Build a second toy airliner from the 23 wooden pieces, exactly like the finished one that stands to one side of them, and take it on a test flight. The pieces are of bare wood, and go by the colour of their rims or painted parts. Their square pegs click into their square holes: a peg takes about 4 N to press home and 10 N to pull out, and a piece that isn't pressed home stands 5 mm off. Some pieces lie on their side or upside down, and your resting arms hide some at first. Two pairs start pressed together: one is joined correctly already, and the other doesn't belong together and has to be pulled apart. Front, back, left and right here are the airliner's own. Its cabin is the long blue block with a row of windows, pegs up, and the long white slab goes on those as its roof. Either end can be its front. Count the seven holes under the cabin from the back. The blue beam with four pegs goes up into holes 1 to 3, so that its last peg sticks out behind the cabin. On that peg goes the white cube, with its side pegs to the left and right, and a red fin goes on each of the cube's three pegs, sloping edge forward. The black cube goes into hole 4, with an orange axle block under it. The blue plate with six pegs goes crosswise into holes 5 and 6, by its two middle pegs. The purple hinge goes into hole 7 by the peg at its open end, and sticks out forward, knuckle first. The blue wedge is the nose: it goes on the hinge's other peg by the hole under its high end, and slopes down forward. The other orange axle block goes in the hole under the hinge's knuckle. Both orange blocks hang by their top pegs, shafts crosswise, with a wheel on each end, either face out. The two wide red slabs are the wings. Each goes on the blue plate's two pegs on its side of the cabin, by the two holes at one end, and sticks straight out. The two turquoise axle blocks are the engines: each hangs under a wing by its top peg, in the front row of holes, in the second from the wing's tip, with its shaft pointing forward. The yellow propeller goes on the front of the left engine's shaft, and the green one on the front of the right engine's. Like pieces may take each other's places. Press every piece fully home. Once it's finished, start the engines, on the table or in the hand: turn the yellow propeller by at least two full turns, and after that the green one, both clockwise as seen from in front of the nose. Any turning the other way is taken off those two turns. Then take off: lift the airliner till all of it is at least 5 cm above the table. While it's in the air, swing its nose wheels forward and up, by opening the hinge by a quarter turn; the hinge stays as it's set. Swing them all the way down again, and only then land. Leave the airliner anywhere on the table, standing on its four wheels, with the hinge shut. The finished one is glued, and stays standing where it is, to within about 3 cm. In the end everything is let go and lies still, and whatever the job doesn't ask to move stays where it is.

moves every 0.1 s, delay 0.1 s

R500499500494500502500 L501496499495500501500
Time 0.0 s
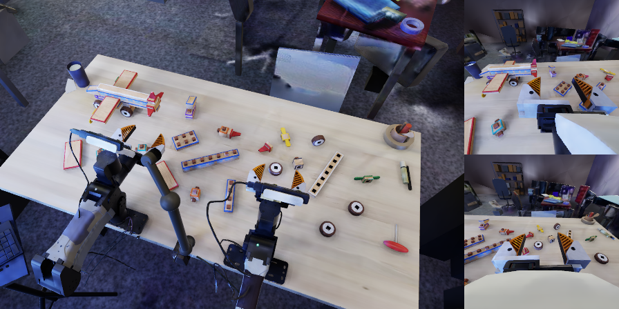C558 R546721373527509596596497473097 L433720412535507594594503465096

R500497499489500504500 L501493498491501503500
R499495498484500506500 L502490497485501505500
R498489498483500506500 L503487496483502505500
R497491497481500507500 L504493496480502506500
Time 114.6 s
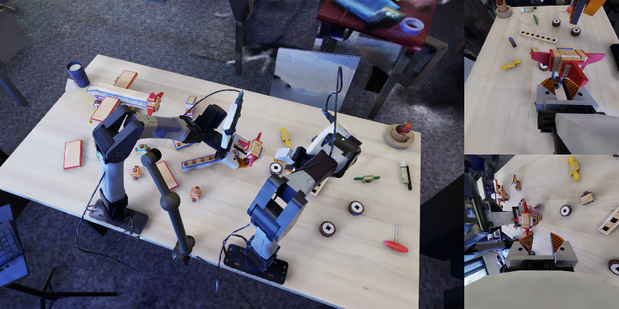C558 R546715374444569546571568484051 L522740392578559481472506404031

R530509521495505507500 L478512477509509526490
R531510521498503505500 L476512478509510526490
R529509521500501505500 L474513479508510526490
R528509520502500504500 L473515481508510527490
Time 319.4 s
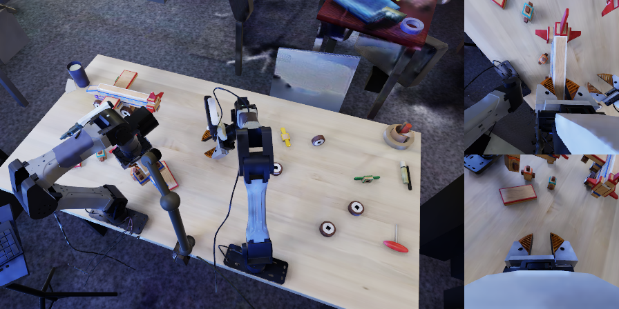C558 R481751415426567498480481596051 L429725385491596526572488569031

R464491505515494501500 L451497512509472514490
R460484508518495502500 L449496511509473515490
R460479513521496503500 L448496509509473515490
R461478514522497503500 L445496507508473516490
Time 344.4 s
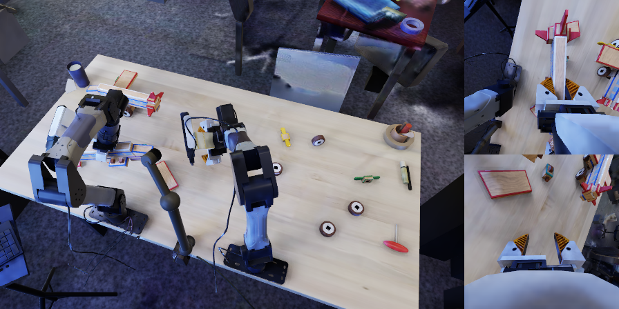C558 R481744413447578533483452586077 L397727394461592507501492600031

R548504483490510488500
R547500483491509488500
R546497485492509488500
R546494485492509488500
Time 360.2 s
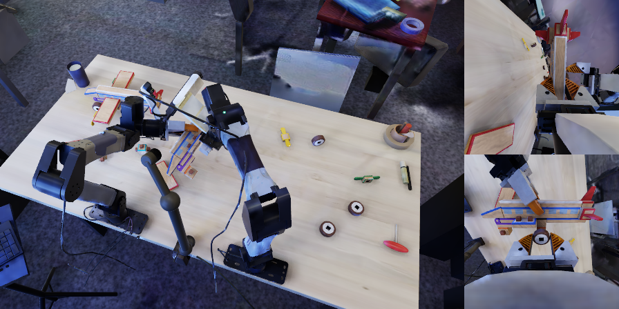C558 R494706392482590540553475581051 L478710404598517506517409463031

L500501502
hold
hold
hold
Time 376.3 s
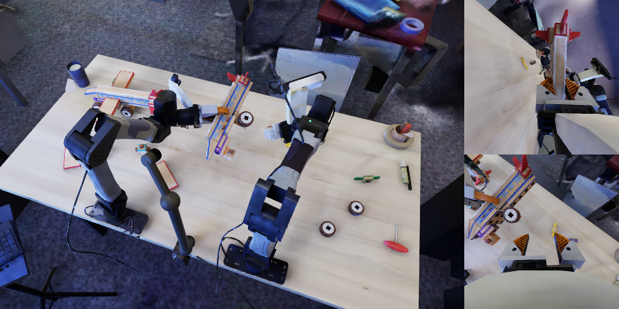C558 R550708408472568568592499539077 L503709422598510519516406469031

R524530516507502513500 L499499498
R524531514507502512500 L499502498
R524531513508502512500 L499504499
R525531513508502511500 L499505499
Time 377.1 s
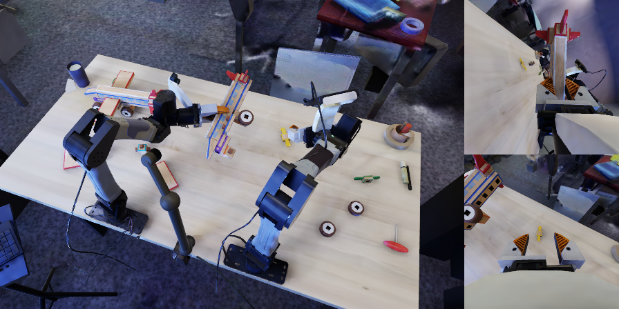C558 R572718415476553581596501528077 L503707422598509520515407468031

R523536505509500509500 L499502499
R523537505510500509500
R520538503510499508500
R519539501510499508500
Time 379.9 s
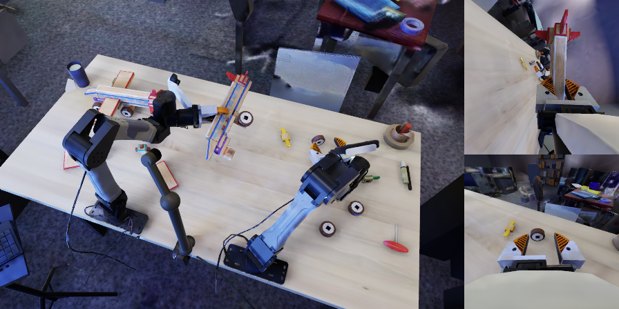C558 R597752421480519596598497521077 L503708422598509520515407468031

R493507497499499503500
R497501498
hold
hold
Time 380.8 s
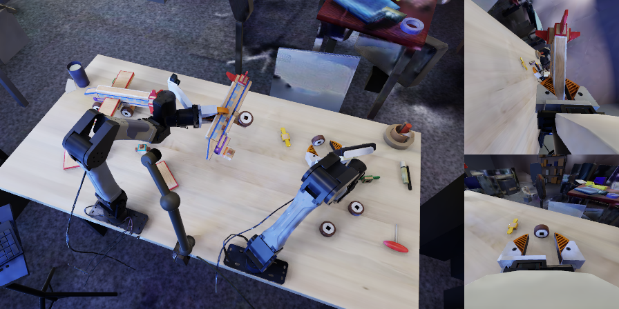C558 R594755420477519595597502523077 L503708422598509520515407468031

R501500517
R505500516
R507499514500503498500
R507500514501503498500
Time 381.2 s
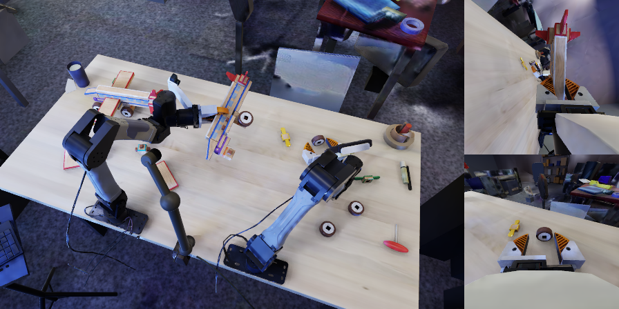C558 R591756424475519595597503525077 L503708422598509520515407468031

R507500514501503498500
R507500513500503499500
R507499510500503499500
R508497508500503498500
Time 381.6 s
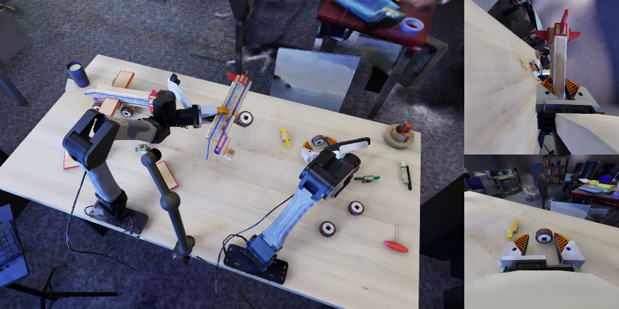C558 R591757426475519595597503525077 L503708422598509520515407468031

R508498506500503498500
R508498506500503498500
R508498506501503498500
R508497505501502498500
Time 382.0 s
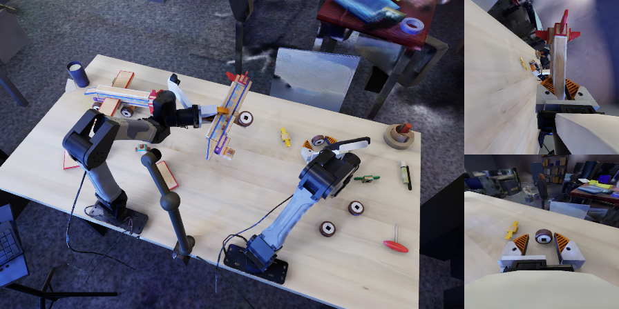C558 R591756427476519595597503524077 L503708422598509520515407468031

R506498504
R504499503
R502501501
hold
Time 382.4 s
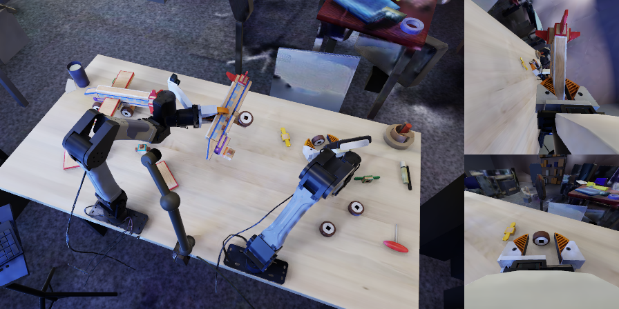C558 R593756428477519596597501523077 L503708422598509520515407468031

hold
hold
hold
hold
R500499500500500500460
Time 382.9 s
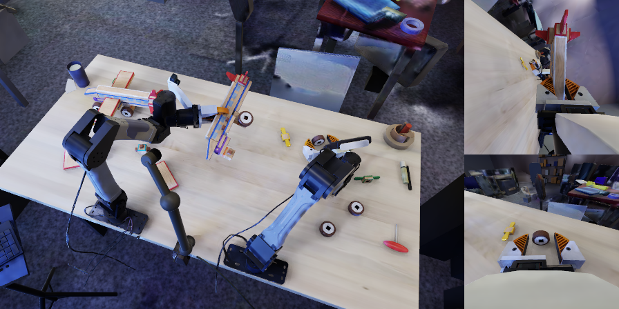C558 R593756428478519596597501523077 L503708422598509520515407468031

R500499500500500500460
R499499500500500500460
R500499500500500500460
R500499500500500500460
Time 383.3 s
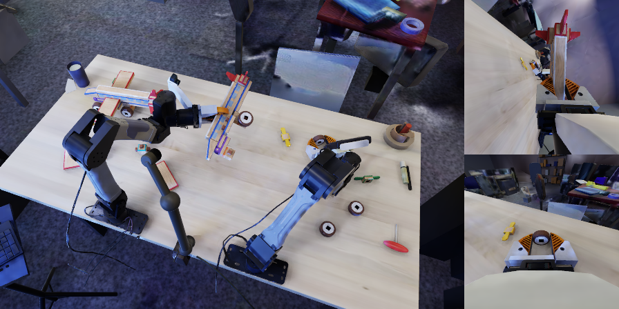C558 R593756428478519596597501523051 L503708422598509520515407468031

R500499500500500500460
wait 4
R500486500 L500505501498500501490
R501474499 L499509502497500502490
R499459499499500500490 L498513502496499503490
R497445498499500499490 L499516502494499504490
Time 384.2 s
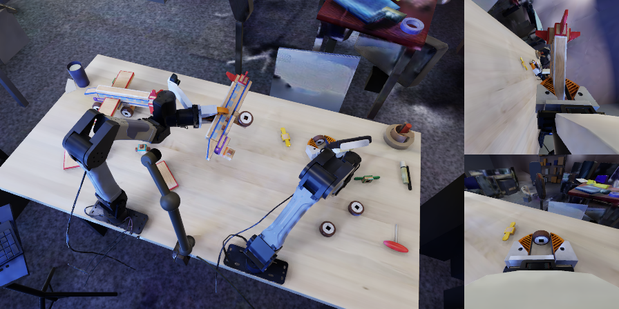C558 R593755428477520595597503523051 L503708422598510520516407468031

R496442497499499498490 L499518502493499504490
R488448494496499498490 L499516502494499504490
R482459491493498499490 L499514502495499503490
R478465490491498500490 L499512502496499502490
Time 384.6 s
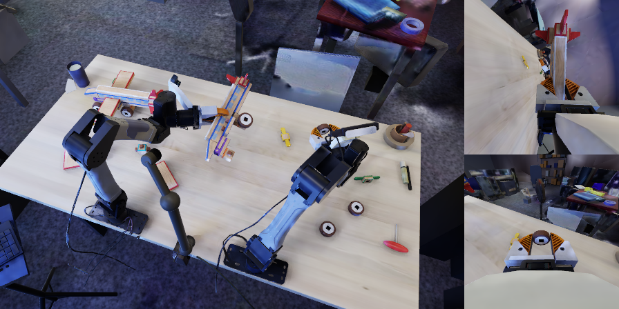C558 R592737428478520595597499523051 L502710422597512519517406471031

R472468487490497499490 L500511502497499502490
R469471485489497499490 L500510502497499502490
R469476485489497499490 L500510503497499502490
R466479483488496498490 L500509503498499502490
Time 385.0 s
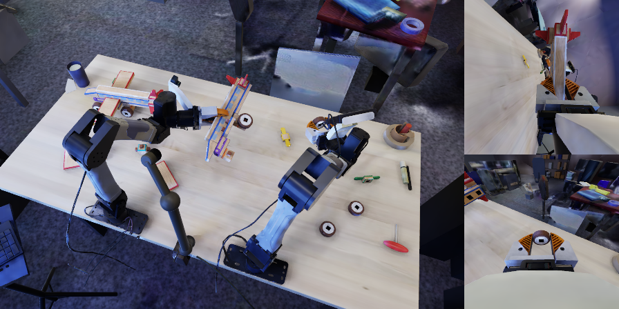C558 R585725426475527593597499526051 L502711421597513519518406472031

R464481482488496497490 L500508502
R473486485490497498490 L500507502
R473484485491497496490 L500507502
R472483484491496496490 L500505501
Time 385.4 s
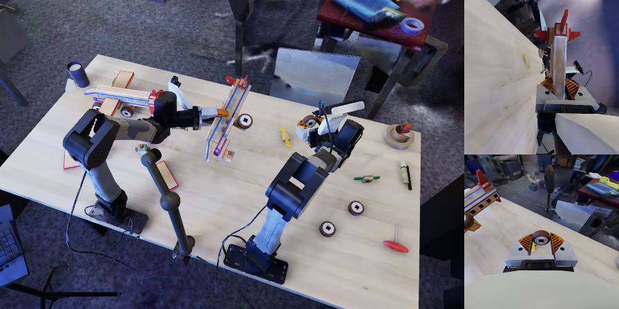C558 R575720422472537588595500530051 L502712422597514520519406473031

R466483481490495495490 L500503501
R462480480491494494490
R462480479491494493490
R463484477490494494490
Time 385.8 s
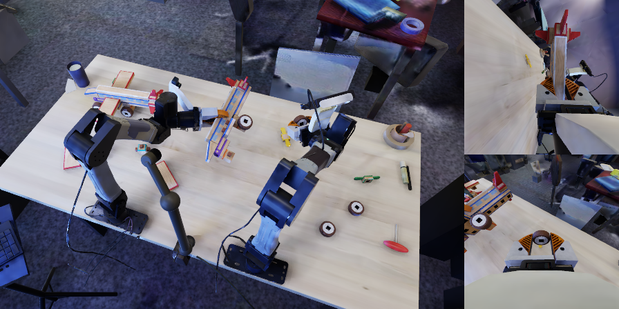C558 R565717419469546583594499535051 L502713422597515520520405474031

R464487476489493494490
R464489474489493494490
R463491472488493493490
R463491470489493492490
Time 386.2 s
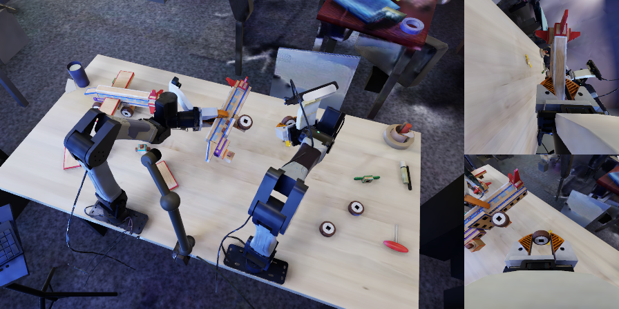C558 R554713414467556576591497542051 L502713422597515520520405474031

R464491469489492492490
R465492469489492491490
R467493468488491491490
R467495466488491490490
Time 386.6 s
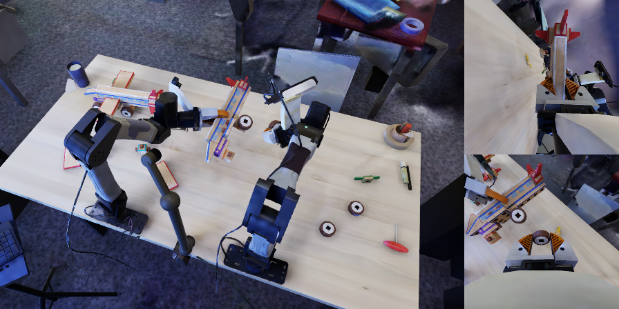C558 R542711407466566566586495550051 L502713422597515520520406474031

R468495464488491490490
R469496462488490489490
R470496461488489488490
R472497461488489487490
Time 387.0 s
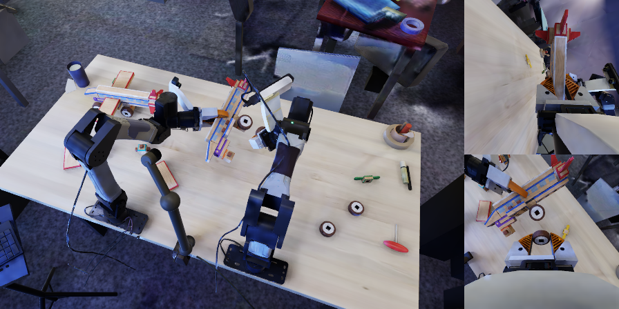C558 R531711399466577555579492560051 L502713422597515520520406474031

R473498460487489485490
R475499459487488484490
R478500459488487482490
R481501460489487481490
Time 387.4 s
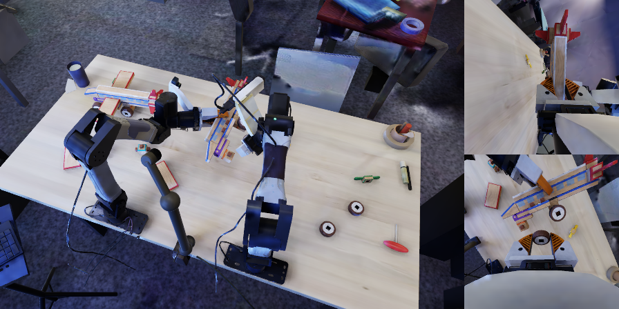C558 R521710391471586541568489572051 L502713422597515520520406474031

R490500468491491485490
R493501473493492485490
R495501477494493485490
R494502478494492486490
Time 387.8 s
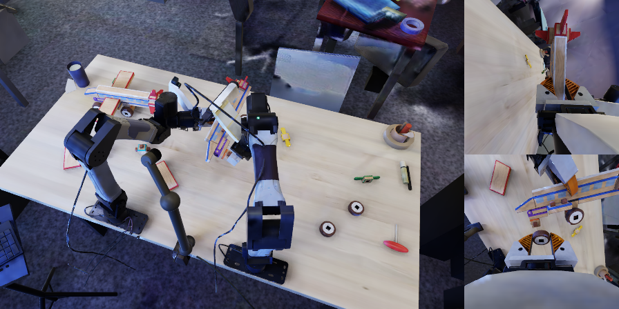C558 R515711384480593531556485581051 L502713422597515520520406474031

R494503482495493488490
R498505487496496490490
R500506490497498491490
R499507491497498493490
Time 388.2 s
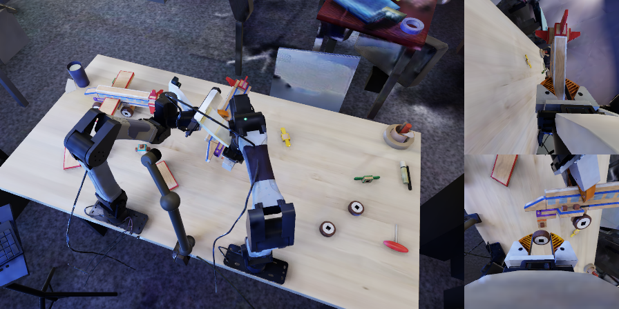C558 R511712381488595528547481586051 L502713422597515520520406474031

R499509491496499493490
R499511492496499494490
R499512492495499494490
R501510492496499495490
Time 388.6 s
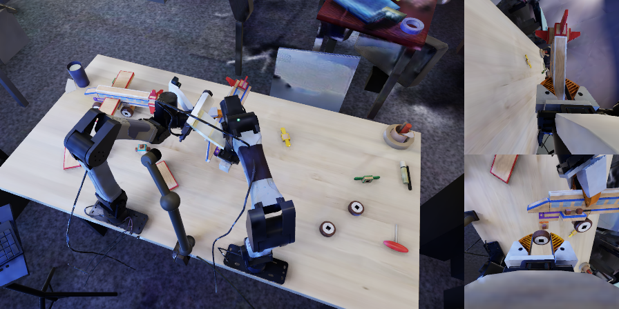C558 R509713380493596527543478588051 L502713422597515520520406474031

R503509492496500497490
R505507492496501498490
R505507492496501498490
R504507492496501498490
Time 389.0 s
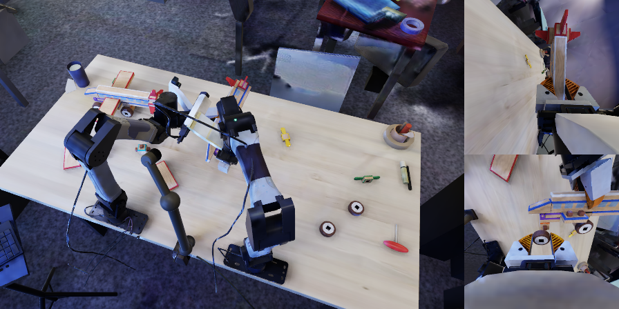C558 R508714380495596527541478588051 L502713422597515520520406474031

R504507492496501498490
R504506492496501499490
R503505493497501499490
R502503495
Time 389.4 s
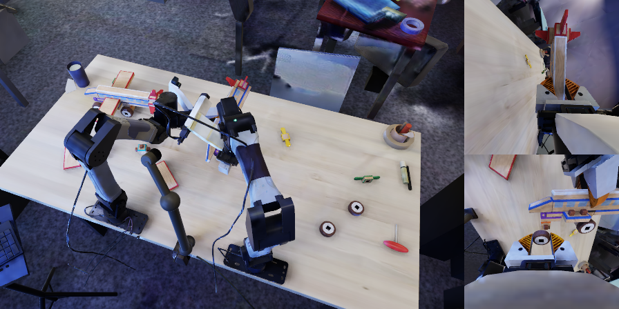C558 R509715379496597525541479589051 L502713422597515520520406474031

R501501497
hold
hold
hold
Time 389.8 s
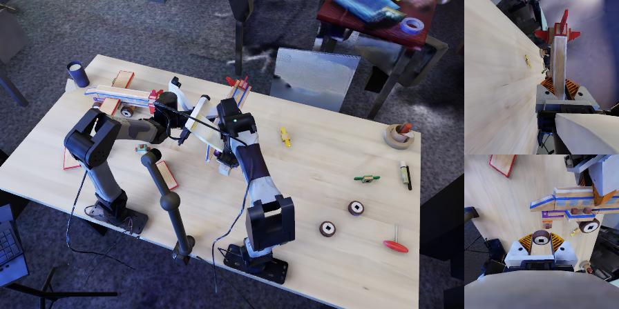C558 R509716378497597524542480589051 L502713422597515520520406474031

hold
R498498505500502502490
R496497510499505503490
R495496513499507504490
R493494515500507505490
R493493513501506505490
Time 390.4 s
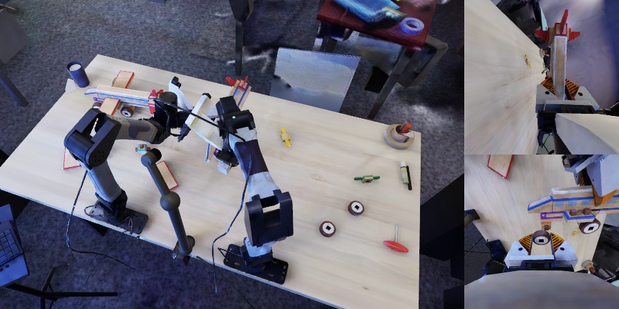C558 R509716380497598521545482587051 L502713422597515520520406474031

R493492512501506505490
R493492512500506506490
R493493512500506506490
R494494510500505505490
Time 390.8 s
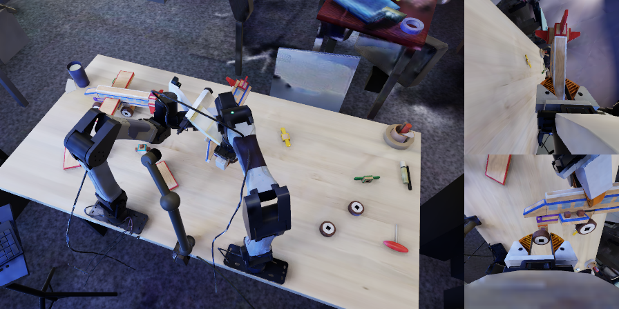C558 R508716383496598521551483585051 L502713422597515520520406474031

R495495506501503504490
R496495504501502504490
R496494504501501504490
R496494504501500503490
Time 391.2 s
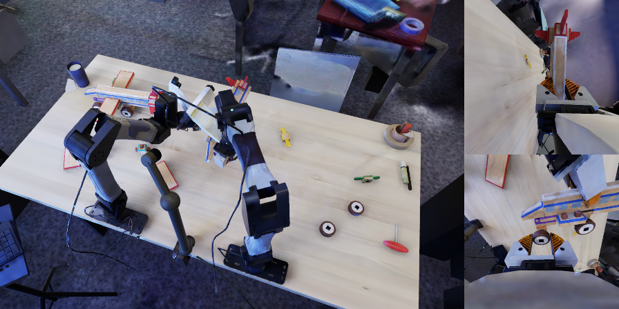C558 R507716384496598521554485583051 L502713422597515520520406474031

R497494504501500503490
R497495504
R498498502
hold
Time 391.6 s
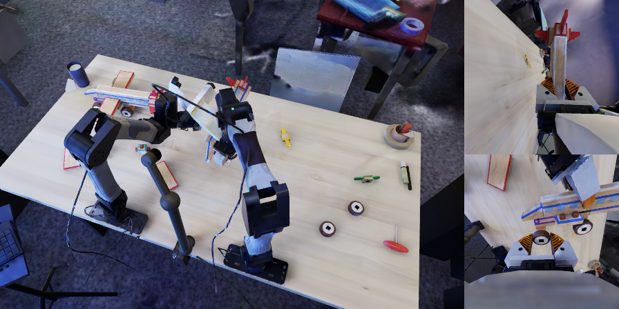C558 R506714385494597522554485583051 L502713422597515520520406474031

hold
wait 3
R502502501499501500490
R503505501498503499490
R503505501499503499490
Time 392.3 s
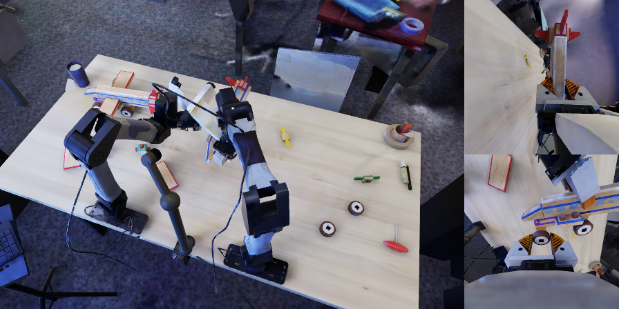C558 R506714385493597521555486583051 L502713422597515520520406474031

R502503500
R502501500
R502501500
R502501500
